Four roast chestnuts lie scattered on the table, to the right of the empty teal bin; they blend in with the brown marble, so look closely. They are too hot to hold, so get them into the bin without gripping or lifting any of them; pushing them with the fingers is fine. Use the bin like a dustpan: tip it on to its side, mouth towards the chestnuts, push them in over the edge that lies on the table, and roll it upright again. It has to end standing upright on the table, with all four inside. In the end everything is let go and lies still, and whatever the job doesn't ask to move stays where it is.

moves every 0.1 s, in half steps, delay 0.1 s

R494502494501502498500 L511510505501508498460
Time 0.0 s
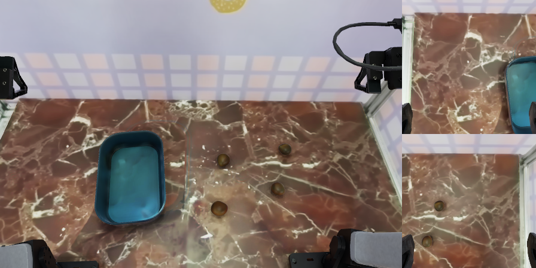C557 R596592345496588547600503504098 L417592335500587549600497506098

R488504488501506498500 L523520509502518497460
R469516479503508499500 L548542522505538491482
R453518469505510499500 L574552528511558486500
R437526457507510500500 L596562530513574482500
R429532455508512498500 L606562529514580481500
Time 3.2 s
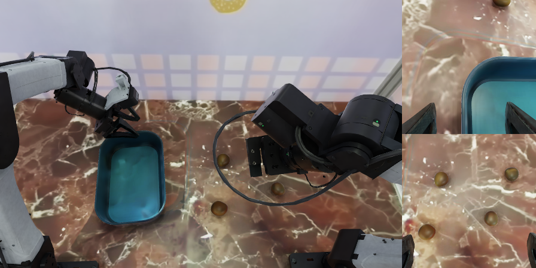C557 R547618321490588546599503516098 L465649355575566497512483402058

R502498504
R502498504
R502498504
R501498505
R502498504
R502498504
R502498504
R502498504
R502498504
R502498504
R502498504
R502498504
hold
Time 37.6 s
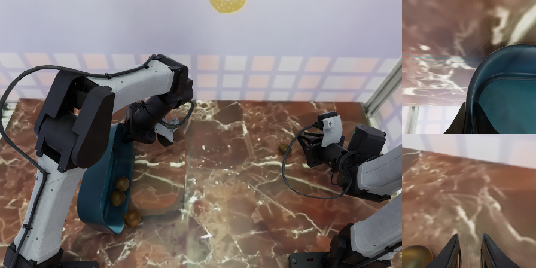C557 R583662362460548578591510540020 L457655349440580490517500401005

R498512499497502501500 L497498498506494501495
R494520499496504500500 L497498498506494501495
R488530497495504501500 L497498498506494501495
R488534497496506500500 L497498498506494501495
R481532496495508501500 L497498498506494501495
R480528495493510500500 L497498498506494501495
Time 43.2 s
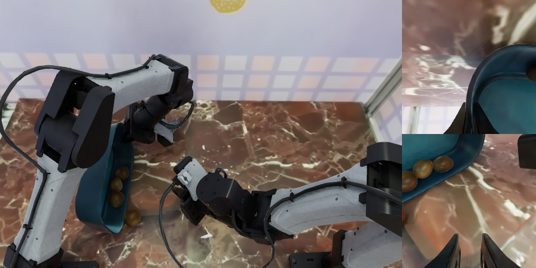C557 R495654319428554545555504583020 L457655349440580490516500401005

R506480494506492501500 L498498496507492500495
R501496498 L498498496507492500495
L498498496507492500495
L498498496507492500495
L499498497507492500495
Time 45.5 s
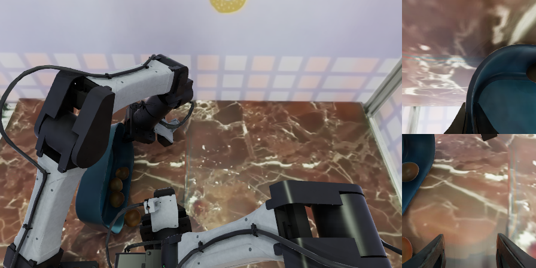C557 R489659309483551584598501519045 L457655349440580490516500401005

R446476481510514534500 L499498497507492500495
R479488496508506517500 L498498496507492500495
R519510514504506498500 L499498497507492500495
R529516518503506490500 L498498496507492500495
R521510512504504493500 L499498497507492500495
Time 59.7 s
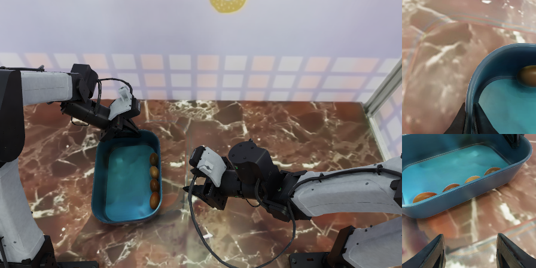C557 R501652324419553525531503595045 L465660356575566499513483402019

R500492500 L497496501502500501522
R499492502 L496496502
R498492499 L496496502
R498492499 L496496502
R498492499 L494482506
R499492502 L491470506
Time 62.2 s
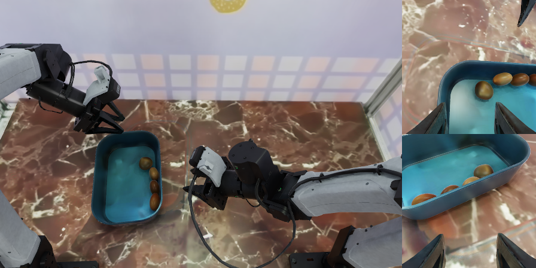C557 R501652324419553525531503595045 L459635348576565498513481403041

R500494500 L497492505
R498494499 L498498503
R498494499
R499494502 L498500503
R499494502
R500494500
R500494500
R500494500
R500494500
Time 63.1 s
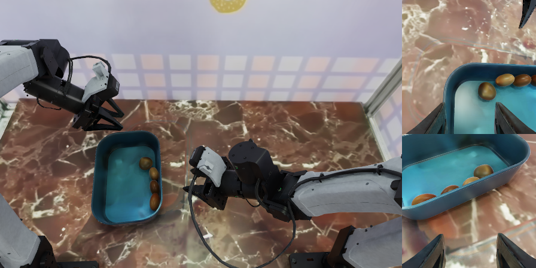C557 R501652324419553525531503595045 L459634349576565499513483402041

R500494500
R500496500
hold
hold
hold
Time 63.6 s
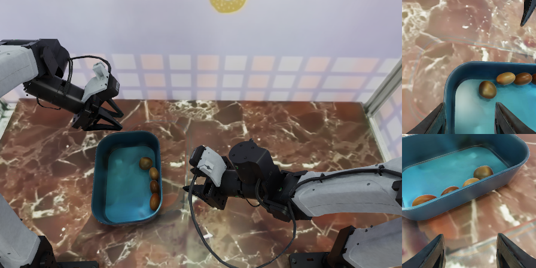C557 R501651324419553525531503595045 L458635349575566499514483402041

hold
hold
hold
hold
hold
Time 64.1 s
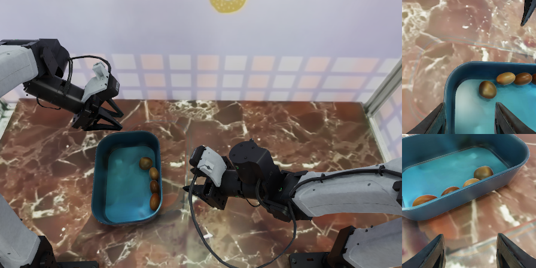C557 R501651324419552525531503595045 L458634349575566499514483402041

hold
hold
hold
hold
hold
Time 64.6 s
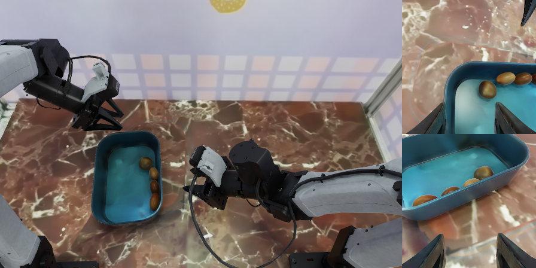C557 R501651324419552525531503595045 L458634349575566499514483402041

done
